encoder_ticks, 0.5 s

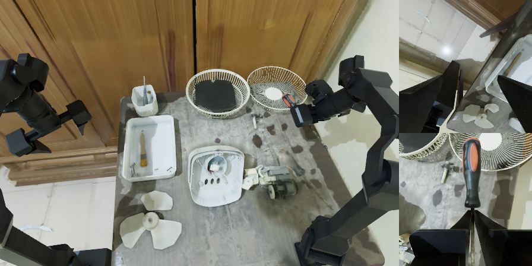R joints -20 99 80 -55 -18 -31, 370 -386 124, 35 21 -91, 26 -96 -12, 4. L joints 3 97 96 -85 0 -30, 314 325 181, 7 0 -100, 53 -85 4, 86. Camera -61 -6 710, 57 -5 -82, -9 -100 0
1821,3170,2956,1419,1839,1697,4,2078,3152,3140,1080,2049,1712,86

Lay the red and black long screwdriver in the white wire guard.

1839,3393,3390,1219,1862,1753,0,2078,3152,3140,1080,2049,1712,85
